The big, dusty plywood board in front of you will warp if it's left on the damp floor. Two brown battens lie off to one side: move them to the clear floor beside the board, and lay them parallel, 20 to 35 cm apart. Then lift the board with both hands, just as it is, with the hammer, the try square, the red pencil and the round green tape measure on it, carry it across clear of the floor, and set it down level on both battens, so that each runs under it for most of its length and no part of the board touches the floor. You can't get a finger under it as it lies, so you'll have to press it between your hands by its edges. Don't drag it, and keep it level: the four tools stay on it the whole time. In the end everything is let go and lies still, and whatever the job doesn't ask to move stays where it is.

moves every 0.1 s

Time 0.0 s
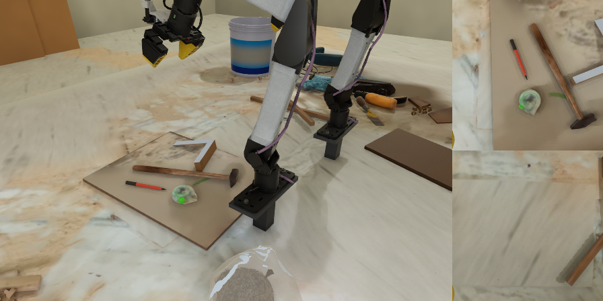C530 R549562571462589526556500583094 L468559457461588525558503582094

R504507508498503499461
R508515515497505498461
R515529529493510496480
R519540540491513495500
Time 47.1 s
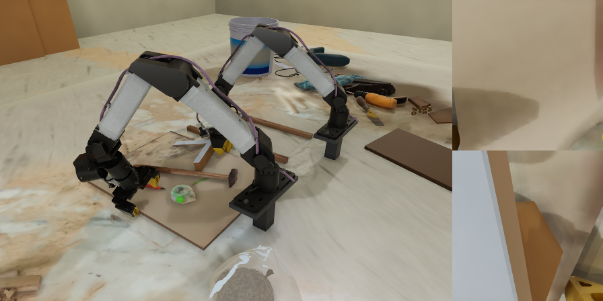C530 R498663520500592461542536583041 L445656445526591533544459580087

R483505479499493512500 L531507513502502488500
R470497468495491516500 L541502522505502484500
R457490456492490520500 L551497531508501481500
R445479443487488525500 L565491540511501475500
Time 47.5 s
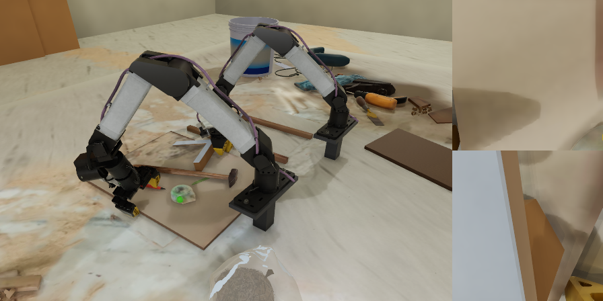C530 R499663520500593462541535584041 L445656445525592532545460580087

R433469430482486530500 L575484548514500470500
R427461419478484533500 L585478554517499464500
R421452408473483536500 L594471560520498458500
R419447406471482538500 L595468561521498457500
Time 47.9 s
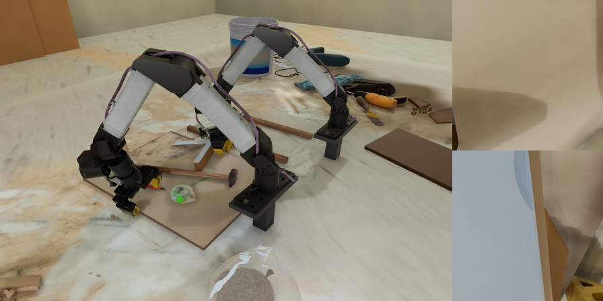C530 R499663519502594466541531586042 L446656446522593530546463581089

R416441404469482540500 L595465562522497456500
R413432403468481543500 L593461563522497457500
R410423402467481545500 L591457564522497457500
R407410401467481547500 L589451565523497458500
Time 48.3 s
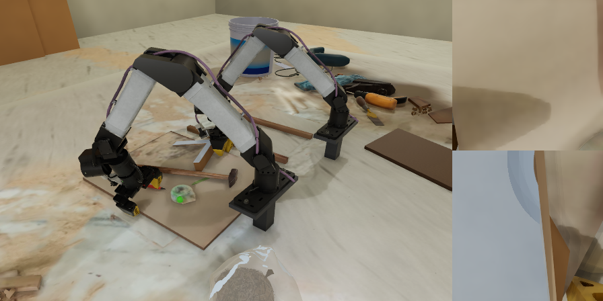C530 R499663519503594466541530586043 L446656446521594528547465581089

R403397399466480550500 L586446566523497460500
R401384399466480552500 L585442567523497461500
R398372397465479555500 L584439567524497461500
R399368398465479555500 L583437568523498463500
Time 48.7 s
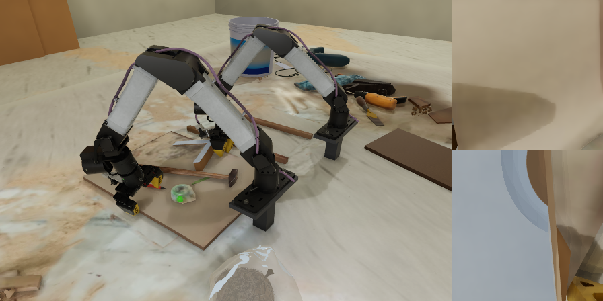C530 R499663519503594467541529587043 L446655446519595526548468582089

R400365399465479555500 L584437568522498464500
R402361403465480555500 L586438570521499464500
R402358407465480555500 L587440570521499465500
R401361407465480556500 L587446569522499463500
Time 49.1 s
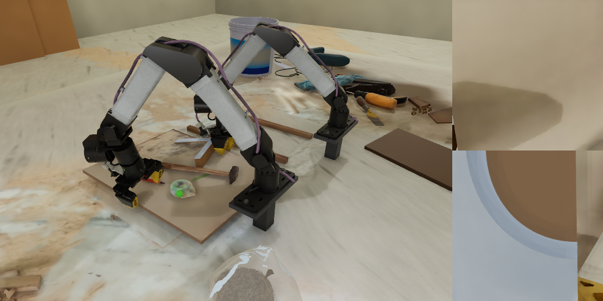C530 R500661518505594467541528587043 L446650447515597521549474583089

R399365407465480556500 L588451567524499462500
R397370407465480557500 L588455566525499461500
R396372407465481558500 L588456565525499460500
R395372407465481558500 L587455565525499461500
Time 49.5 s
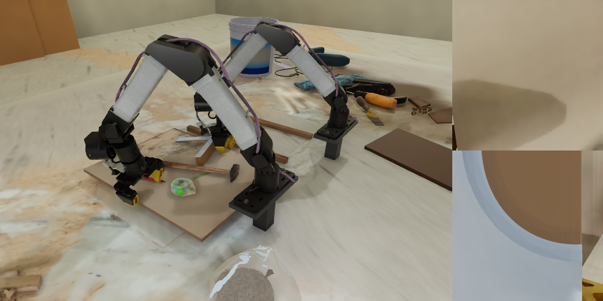C530 R501659518507594467542527587043 L446650447515597520549475583089

R395372407465481558500 L586455566526499461500
R395372407465481558500 L586455566526499461500
R395372407465481558500 L586455566525499461500
R396370411465481558500 L587454567525499461500
R398367414466481558500 L588454568525499461500
R403367423466483557500 L589451570525500463500
R407367431467484557500 L591449573524500464500
R413369436467484556500 L593446576524500465500
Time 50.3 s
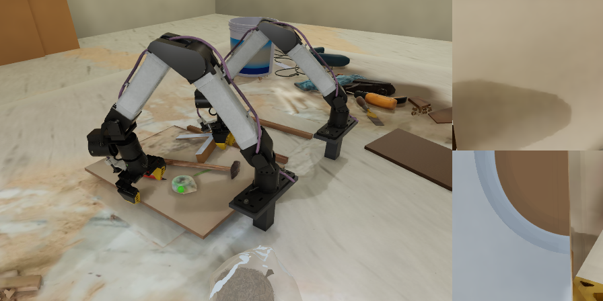C530 R501657520507594467543527586043 L447649448514597519550477584089

R420375438468484554500 L593446578523501466500
R428383439468483552500 L594447580524501467500
R435392438469482549500 L593449581524501468500
R440400442469482547500 L593452583525502470500
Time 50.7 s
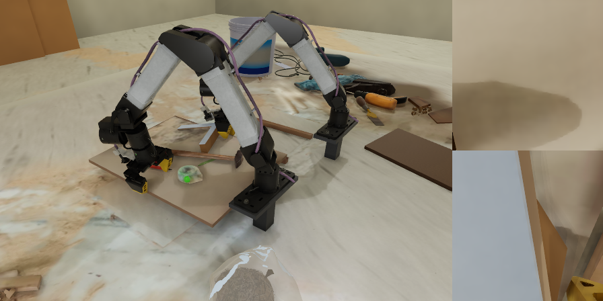C530 R504649528502595468544528585043 L452645455513598516551480584089

R443406445469482545500 L591454586526503473500
R447411451470483544500 L589455591528504475500
R450416455470485543500 L586456596530505478500
R454421458470486541500 L582456601532506480500
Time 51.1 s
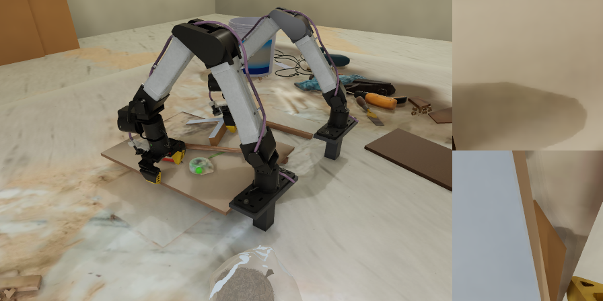C530 R511648538502595468544528585043 L461643464511598514552483584089

R457426460470486539500 L578455604534506481500
R460430461470487538500 L575453608536507482500
R463433460470487536500 L572451611538508484500
R468436459469489534500 L569447616540510485500
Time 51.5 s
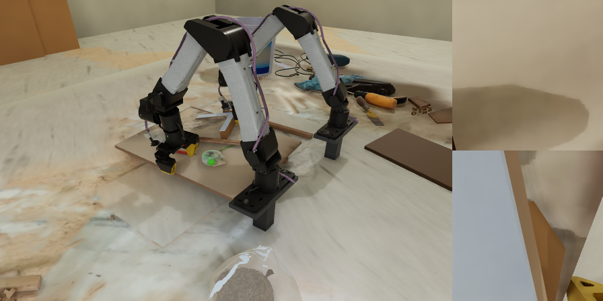C530 R520648550501595469545527585043 L470643476509599514552484584089

R471438458468490531500 L566443621542511486500
R474440457467491529500 L563438628545512487500
R478442455466492526500 L561433634547513488500
R481444453465493524500 L561431639548514488500
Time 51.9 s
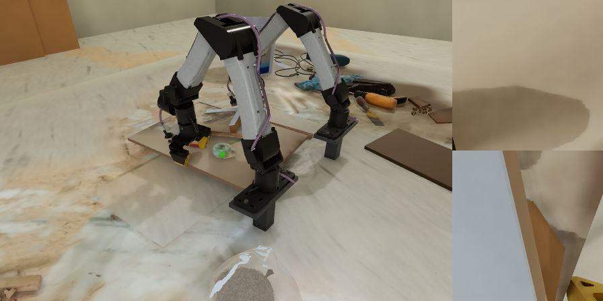C530 R528648562500595469544527585043 L479643487508599514553484583089

R483447451463494521500 L560430645550515488500
R485449448461495519500 L560424651553516488500
R487451446459496517500 L560420656555517488500
R488452442458496516500 L562415657557517489500
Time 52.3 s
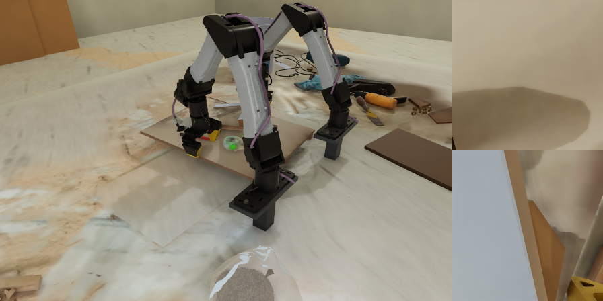C530 R537647574500595470545527585043 L487643500508599514553484583089

R491452437456497514500 L564410658558517489500
R491451431455497513500 L565407656559517488500
R490450426454498512500 L565404656560518488500
R488452421453499512500 L564404654559517488500
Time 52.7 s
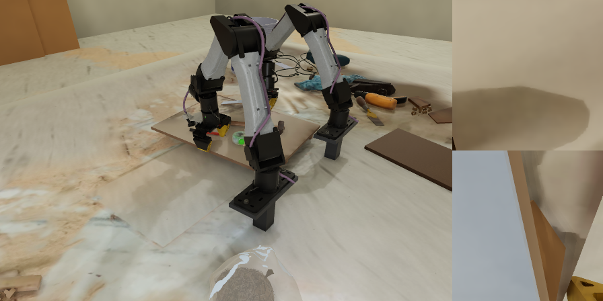C530 R544648584500596470544526586043 L494643510508599515553483583089

R486453417451499511500 L563404653559517488500
R482456415451499512500 L563407650558517489500
R479459413452499512500 L563409648558517489500
R474463412454499514500 L562411645557516489500
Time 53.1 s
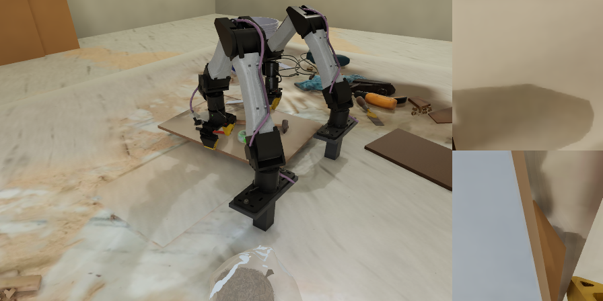C530 R549650590500595470544526586043 L499646516508599512552486584089

R469467414456498515500 L560413644556516490500
R465470414457499516500 L557411647559516490500
R462471414458499516500 L553408650562516491500
R462470409458500515500 L550407650565517491500
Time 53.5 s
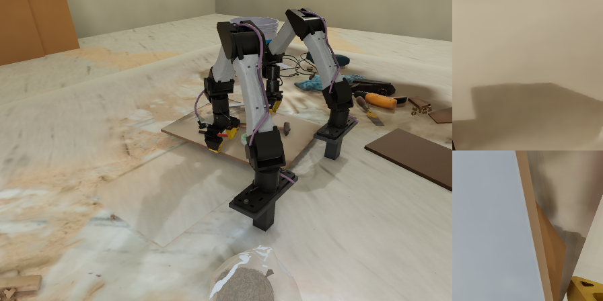C530 R550655593500596472542526587043 L502650518507600507551491585089

R463469404456500514500 L548407649567517491500
R465469401456500513500 L546408647567517491500
R466470398455500512500 L546410645566517490500
R468471397455499511500 L546414641564517490500
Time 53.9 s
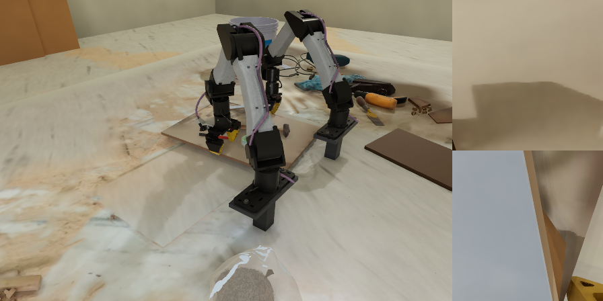C530 R549657595498596474541525588043 L503652519507600507551491586089

R469472398455499511500 L545418638562517490500
R471474403458499510500 L542428628558515490500
R474478407460498509500 L537437619553514491500
R474478407460498509500 L537435619554514491500
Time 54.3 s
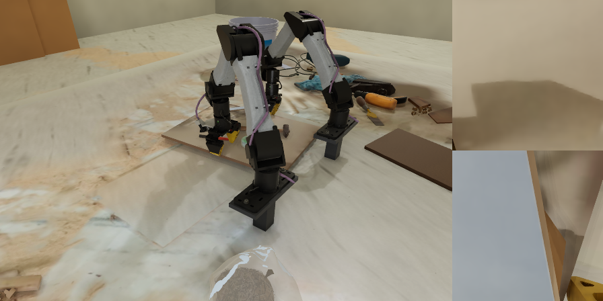C530 R549658595498597474541524588043 L503653519507600506551491586089

R474478407460498509500 L538435620554514491500
R474478407460498509500 L538435620554514491500
R474478407460498509500 L538435620554514491500
R474478407460498509500 L538435620554514491500
R474478407460498509500 L538435620554514491500
R474478407460498509500 L538435620554514491500
R474478407460498509500 L538435620554514491500
R481484422466497506500 L526451596544510493500
R488490437472497504500 L514468573534506496500
R493492452478497501500 L505476553525504499500
R499495467485496499500 L495484532516501501500
R505495480489497497500 L488486516511500503500
R511496493493497495500 L480489500505499505500
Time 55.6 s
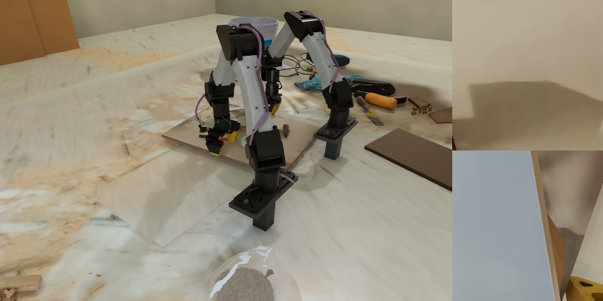C530 R550659595499597474540524589042 L503654518507599507550490586088

R515494497493498495500 L478486496505499505500
R518492500493498495500 L476483493504499505500
R516480501494499496500 L480470496504500505500
R513469502495499496500 L484459500504501505500
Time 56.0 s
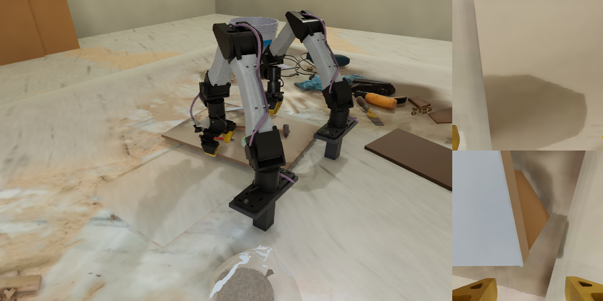C530 R552656596500596470539527588041 L499652515507599509549489586088

R511455501496499496500 L488446501504501505500
R510443501497498497500 L488438499503501504500
R510434503499499497500 L487435499502500504500
R510432503 L487436498501500504500
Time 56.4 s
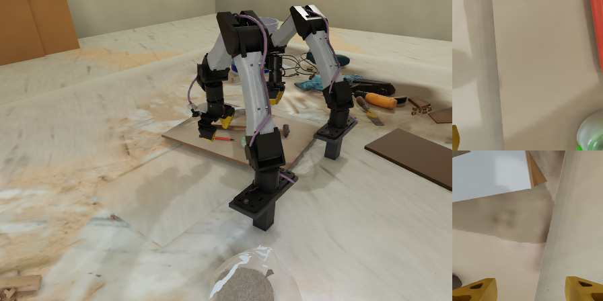C530 R553643598501595469539529588041 L496635515505599513551487585088

R510442500499499497500 L490448496500500503500
R511454496497499497500 L492458493
R510469494497499496500 L493473494
R509479494498499496500 L494481496
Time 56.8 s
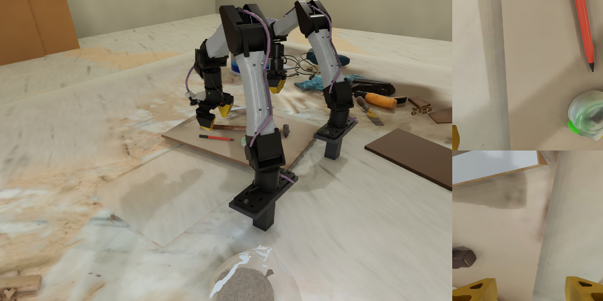C530 R554633599501595468539529587041 L496626514506599511551488585088

R507484495499499497500 L493485500502500503500
R505485497 L492485503503500504500
R505485498 L492485504503500504500
R504485499 L491485504504500504500
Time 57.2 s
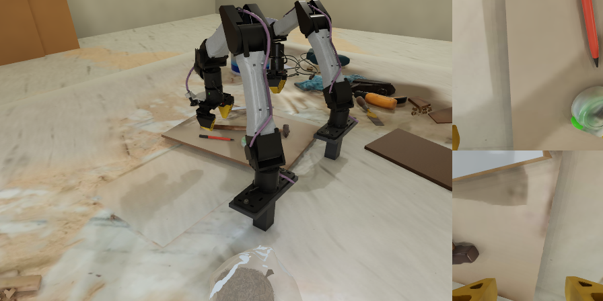C530 R555633598502594466539530587041 L496626513506599509551489585088

R504485499 L491485505504499505500
R504486499 L491485505504499505500
R504486500 L491485505504499505500
R504486500 L491485505504499505500
R504486500 L491485505504499505500
R504486500 L491485505504499505500
R504486500 L492487505503499504500
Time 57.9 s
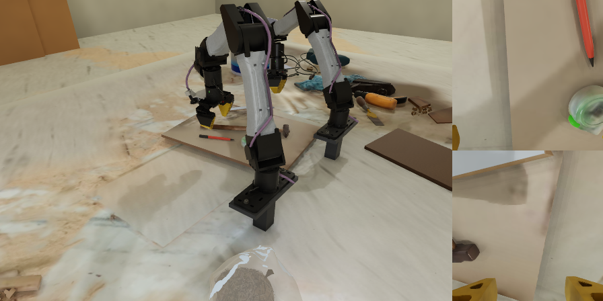C530 R555632598502594466539530587041 L496624513506599511551488585088

R503487500 L493491504502499503500
R502490501 L495496503
R502495500 L496499500
R501499499 L497500500
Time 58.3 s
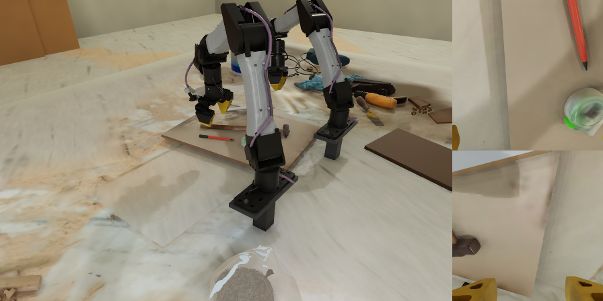C530 R556629598503594467539529588041 L495622514504599513551487585088

L497499500
L497499500
L497500500
L497499500
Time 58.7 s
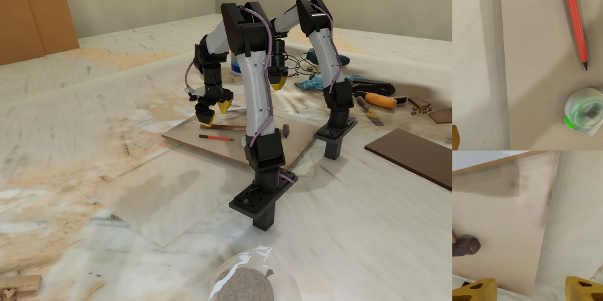C530 R556629598503594467539529588041 L495622514504599513551487585088

L497500500
L497499500
L497500500
L497499500
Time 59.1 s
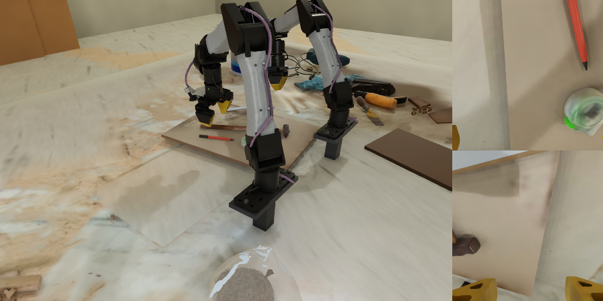C530 R556629598504594467539529588041 L495622514504599513551487585088

L497500500
L497500500
L497499500
L497500500
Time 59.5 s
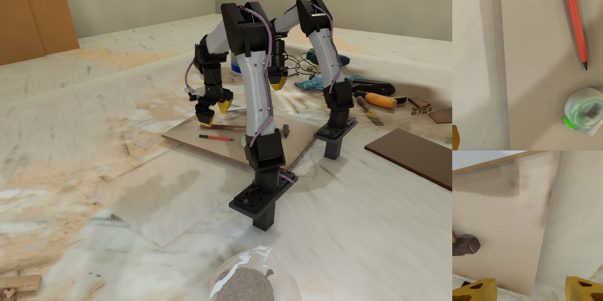C530 R556629598504594467539529588041 L495622514504599513551487585088

L497500500
L497499500
L497499500
L497500500
L497500500
L497500500
done
